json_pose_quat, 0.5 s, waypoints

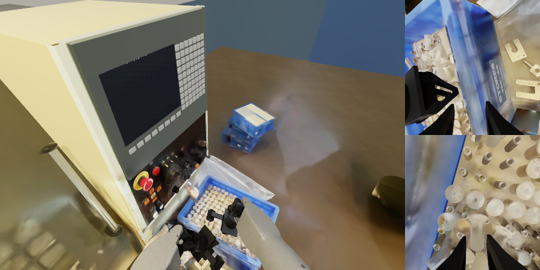R 558 -18 143, 6 26 -96, 97 -23 0, 21. L 462 35 225, 18 -54 -82, -57 62 -53, 32. Base. Camera 155 61 1049, 76 1 -65, -1 -100 -3
{"right": {"position": [0.558, -0.018, 0.143], "rotation": [0.083, -0.778, -0.614, -0.104], "gripper": 0.021}, "left": {"position": [0.462, 0.035, 0.225], "rotation": [0.004, 0.318, -0.900, 0.298], "gripper": 0.032}, "base": [0.000, 0.000, 0.000]}

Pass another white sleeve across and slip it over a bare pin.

{"right": {"position": [0.558, -0.019, 0.127], "rotation": [0.084, -0.779, -0.613, -0.104]}, "left": {"rotation": [0.004, 0.319, -0.900, 0.298]}}
